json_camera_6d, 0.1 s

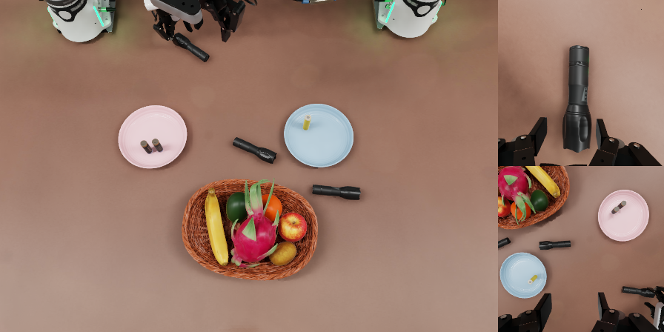R -70 -263 741, 1 33 94, -87 -45 17, 57. L -209 -410 1213, 22 44 87, -61 76 -23, 60. Camera 1050, -2 -33 -94
{"right": {"position": [-0.070, -0.263, 0.741], "rotation": [-0.485, 0.829, -0.280, -0.875, -0.454, 0.170], "gripper": 0.057}, "left": {"position": [-0.209, -0.410, 1.213], "rotation": [0.759, 0.484, -0.435, -0.612, 0.758, -0.226], "gripper": 0.060}}

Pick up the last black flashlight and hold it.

{"right": {"position": [-0.071, -0.263, 0.741], "rotation": [-0.485, 0.829, -0.280, -0.875, -0.454, 0.170], "gripper": 0.058}, "left": {"position": [-0.215, -0.403, 1.228], "rotation": [0.761, 0.488, -0.426, -0.616, 0.750, -0.241], "gripper": 0.060}}
